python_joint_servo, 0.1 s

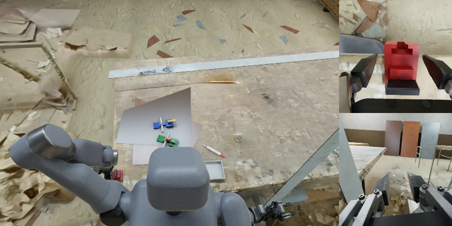R joints 51 -77 -126 125 27 19 72, 37 -657 78, 14 -99 0, -97 -14 18, 34. L joints 80 61 -13 -141 120 -25 -19, 205 354 30, -3 16 -99, 99 14 -1, 75. Camera -113 31 1141, 57 -2 -82, 0 -100 2
right.servo_j([0.890, -1.341, -2.203, 2.174, 0.474, 0.334, 1.260])
right.gripper.move(0.034)
left.servo_j([1.399, 1.057, -0.229, -2.457, 2.086, -0.430, -0.330])
left.gripper.move(0.075)

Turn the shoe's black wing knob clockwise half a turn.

left.servo_j([1.223, 1.097, -0.186, -2.465, 2.088, -0.316, -0.472])
left.gripper.move(0.076)
